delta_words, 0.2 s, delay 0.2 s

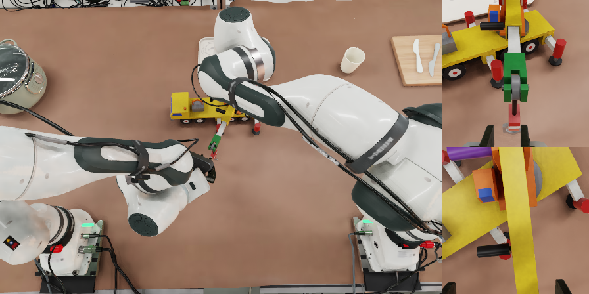R 0 848 459, -6 99 -11, 88 0 -48, 85. L -63 881 283, 33 70 64, 91 -4 -42, 27. Camera 1033, -1 94 35, 100 1 0

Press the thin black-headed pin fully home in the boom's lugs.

R down 6 away 2 tipright 1 open 1 L right 2 down 2 away 1 tipaway 0 close 1
